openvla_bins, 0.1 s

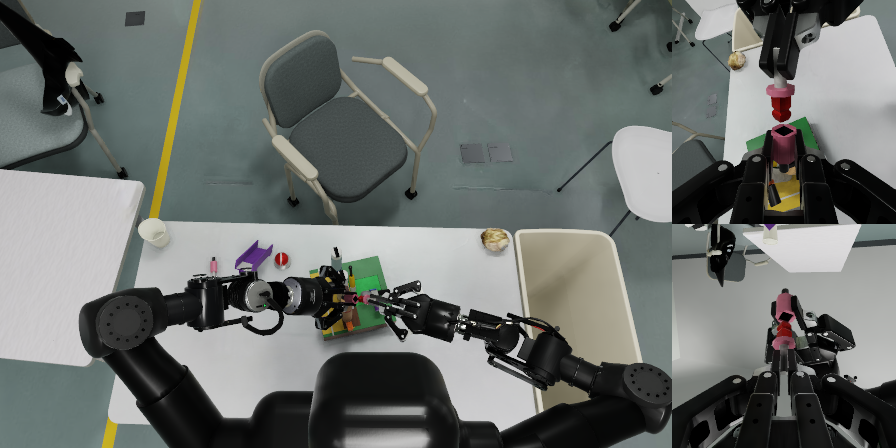R 82 160 983, -92 -23 30, -34 87 -36, 9. L 31 164 1029, 71 14 69, -9 99 -11, 20. Camera 1372, 0 -41 -91

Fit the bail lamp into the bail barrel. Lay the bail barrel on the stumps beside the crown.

127 128 129 130 126 127 0 128 128 128 128 128 128 0
